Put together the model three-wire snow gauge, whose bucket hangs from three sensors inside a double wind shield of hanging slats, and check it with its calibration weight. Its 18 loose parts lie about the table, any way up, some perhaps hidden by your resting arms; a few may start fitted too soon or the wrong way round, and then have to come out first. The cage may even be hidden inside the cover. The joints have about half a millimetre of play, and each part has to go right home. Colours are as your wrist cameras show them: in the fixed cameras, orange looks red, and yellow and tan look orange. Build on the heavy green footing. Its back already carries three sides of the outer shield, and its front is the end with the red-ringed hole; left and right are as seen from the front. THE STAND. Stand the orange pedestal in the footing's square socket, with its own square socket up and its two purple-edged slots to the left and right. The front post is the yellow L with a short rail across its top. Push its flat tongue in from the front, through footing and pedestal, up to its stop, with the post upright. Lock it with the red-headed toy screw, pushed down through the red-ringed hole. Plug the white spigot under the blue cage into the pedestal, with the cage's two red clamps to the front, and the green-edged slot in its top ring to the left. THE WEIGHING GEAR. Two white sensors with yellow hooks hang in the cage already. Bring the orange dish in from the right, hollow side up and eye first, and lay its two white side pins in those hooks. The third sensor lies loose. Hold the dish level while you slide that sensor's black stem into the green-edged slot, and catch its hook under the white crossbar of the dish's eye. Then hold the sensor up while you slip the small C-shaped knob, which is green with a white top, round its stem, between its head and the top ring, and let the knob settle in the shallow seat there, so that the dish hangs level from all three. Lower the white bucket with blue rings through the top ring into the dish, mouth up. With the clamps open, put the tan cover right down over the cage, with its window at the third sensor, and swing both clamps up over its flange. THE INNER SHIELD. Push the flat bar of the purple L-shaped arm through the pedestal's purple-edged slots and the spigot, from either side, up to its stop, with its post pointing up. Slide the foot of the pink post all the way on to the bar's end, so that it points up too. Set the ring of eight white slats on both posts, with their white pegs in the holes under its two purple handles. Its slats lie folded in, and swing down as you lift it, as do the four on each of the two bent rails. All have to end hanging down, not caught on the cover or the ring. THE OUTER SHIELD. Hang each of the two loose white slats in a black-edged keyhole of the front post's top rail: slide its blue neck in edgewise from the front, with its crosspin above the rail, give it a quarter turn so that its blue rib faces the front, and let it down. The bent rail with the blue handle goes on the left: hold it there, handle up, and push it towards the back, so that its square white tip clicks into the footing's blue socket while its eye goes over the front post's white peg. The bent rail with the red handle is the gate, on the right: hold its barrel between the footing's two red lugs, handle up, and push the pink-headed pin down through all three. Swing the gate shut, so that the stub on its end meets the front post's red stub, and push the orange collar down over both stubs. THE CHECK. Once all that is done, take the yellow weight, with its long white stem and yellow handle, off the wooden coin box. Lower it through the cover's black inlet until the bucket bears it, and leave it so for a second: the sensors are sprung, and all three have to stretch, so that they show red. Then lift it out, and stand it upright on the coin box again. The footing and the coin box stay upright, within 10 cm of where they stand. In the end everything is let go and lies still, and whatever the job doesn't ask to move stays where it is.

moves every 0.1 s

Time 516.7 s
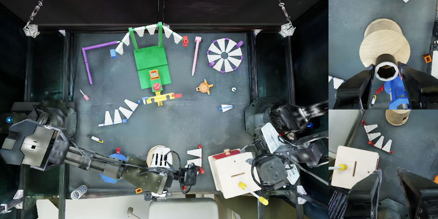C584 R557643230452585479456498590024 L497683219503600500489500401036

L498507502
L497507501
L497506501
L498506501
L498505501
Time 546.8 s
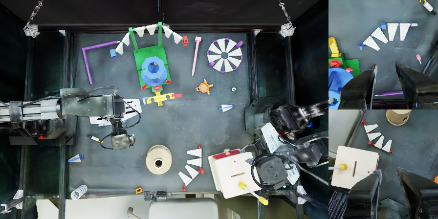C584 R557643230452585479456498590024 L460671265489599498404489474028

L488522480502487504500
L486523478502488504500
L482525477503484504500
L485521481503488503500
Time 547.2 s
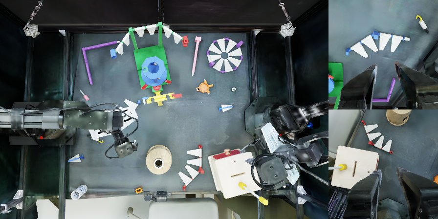C584 R557643230452585479456498590024 L456678257486599499411488456028

L483522480503488503500
L479524479504484503500
L482521484503488503500
L480521483504488503500
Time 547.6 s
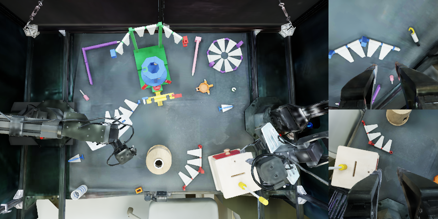C584 R557643230452585479456498590024 L450684251484599501420488441028

L476524483505484503500
L480520486504488503500
L478521487504488503500
L473523486505484503500
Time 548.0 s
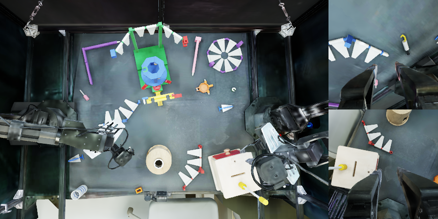C584 R557643230452585479456498590024 L444690246482598503433490427028

L478519489505488502500
L477518490505490502500
L477518492505488502500
L476519492505488502500
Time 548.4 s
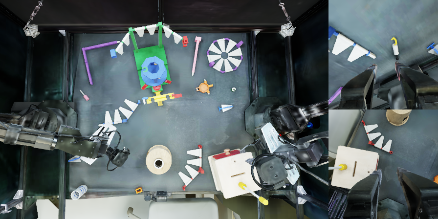C584 R557643230452585479456498590024 L436696242481598505445494416028

L483514495504493502500
L485512497503495502500
L485511498503494502500
L486511498503493502500
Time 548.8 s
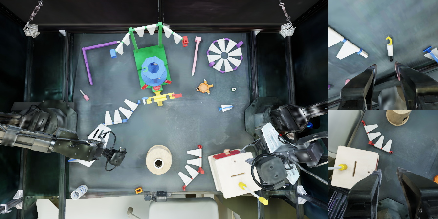C584 R557643230452585479456498590024 L433698240480598507452496413028

L487510499503495502500
L488510500503496502500
L488509499503496502500
L489509499503496502500
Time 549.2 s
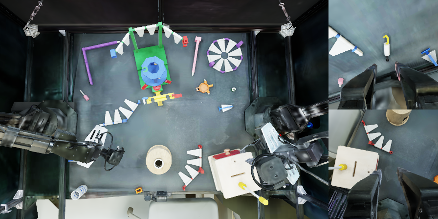C584 R557643230452585479456498590024 L429700239479598508458498409028

L489509500503496502500
L491508501502497502500
L493506501502498502500
L495505501
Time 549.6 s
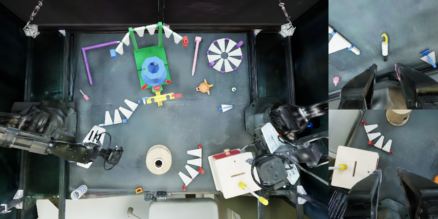C584 R557643230452585479456498590024 L428701239479597508461499408028

L495505501
L496505502
L496504502
L497504502
